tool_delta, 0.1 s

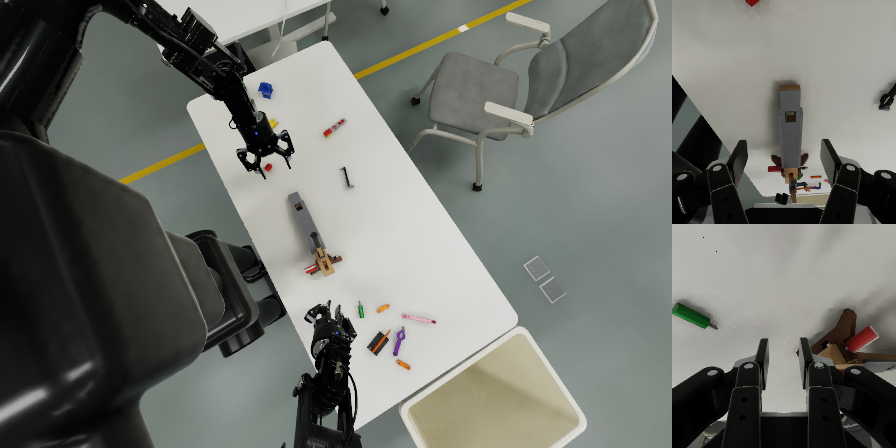R -8 759 -49, 6 86 51, -87 -20 45, 27. L -167 701 322, 22 89 -41, 91 -4 40, 71. Camera 846, 0 97 23, 100 0 0

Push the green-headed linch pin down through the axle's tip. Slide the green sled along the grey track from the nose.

R499486498501502493501 L519499492499505501501
